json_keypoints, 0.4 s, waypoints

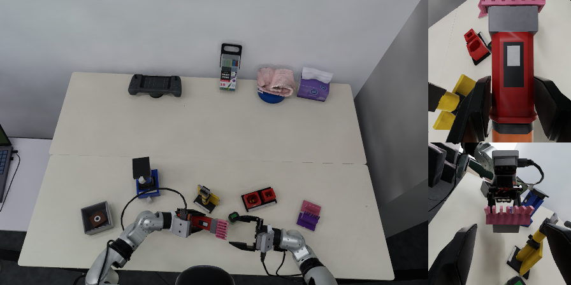R 245 -69 145, 10 99 -2, 89 -8 46, 64. L 279 33 97, 12 -89 -44, -89 9 -44, 36. Camera 26 -6 1099, 47 1 -88, 4 -100 1
{"right": {"points": [232.7, -188.3, 146.6, 207.5, -65.5, 125.6, 282.0, -72.4, 164.0]}, "left": {"points": [264.1, 139.6, 149.2, 254.0, 35.3, 84.4, 303.8, 30.0, 109.2]}}

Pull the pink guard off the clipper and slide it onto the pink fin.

{"right": {"points": [235.9, -156.8, 142.6, 211.2, -33.3, 124.0, 286.7, -41.6, 161.7]}, "left": {"points": [264.1, 139.6, 149.3, 270.0, 33.6, 92.4, 287.8, 31.7, 101.3]}}
